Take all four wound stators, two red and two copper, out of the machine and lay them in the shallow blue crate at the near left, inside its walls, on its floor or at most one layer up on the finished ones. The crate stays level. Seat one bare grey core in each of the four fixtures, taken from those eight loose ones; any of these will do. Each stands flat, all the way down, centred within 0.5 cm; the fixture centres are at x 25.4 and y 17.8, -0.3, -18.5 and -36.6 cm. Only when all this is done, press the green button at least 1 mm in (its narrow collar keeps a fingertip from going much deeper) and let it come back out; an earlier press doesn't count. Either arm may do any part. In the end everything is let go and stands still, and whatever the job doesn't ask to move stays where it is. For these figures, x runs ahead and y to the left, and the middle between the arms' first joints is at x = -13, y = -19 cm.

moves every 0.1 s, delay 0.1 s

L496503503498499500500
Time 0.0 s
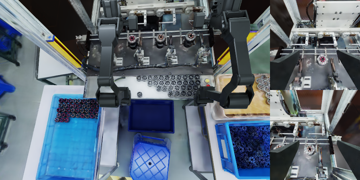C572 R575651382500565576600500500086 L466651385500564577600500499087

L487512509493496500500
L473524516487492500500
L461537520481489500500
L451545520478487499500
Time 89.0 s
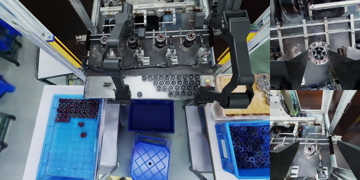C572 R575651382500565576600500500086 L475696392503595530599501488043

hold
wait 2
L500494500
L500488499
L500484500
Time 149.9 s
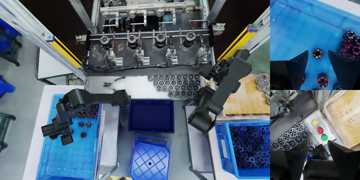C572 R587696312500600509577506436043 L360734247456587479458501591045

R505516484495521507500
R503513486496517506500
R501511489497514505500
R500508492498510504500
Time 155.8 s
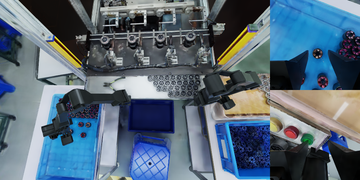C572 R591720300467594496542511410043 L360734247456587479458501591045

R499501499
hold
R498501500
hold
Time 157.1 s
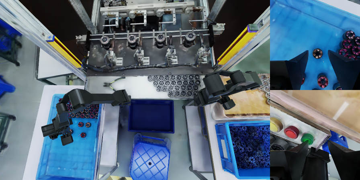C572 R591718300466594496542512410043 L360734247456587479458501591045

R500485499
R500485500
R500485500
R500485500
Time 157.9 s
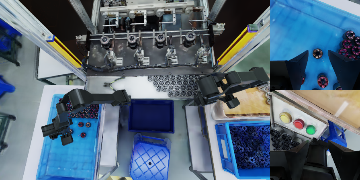C572 R591709300466594496542512410043 L360734247456587479458501591045

hold
hold
hold
hold
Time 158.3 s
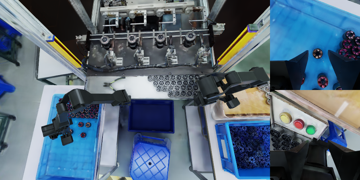C572 R591709300466594496542512410043 L360734247456587479458501591045

hold
hold
hold
hold
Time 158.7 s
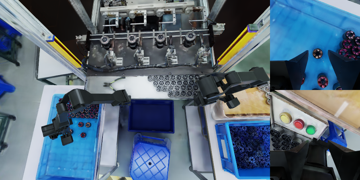C572 R591709300466594496542512410043 L360734247456587479458501591045

hold
hold
hold
hold
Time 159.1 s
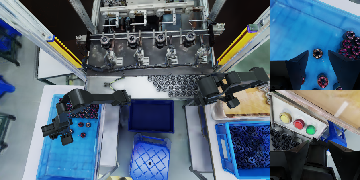C572 R591709300466594496542512410043 L360734247456587479458501591045

done
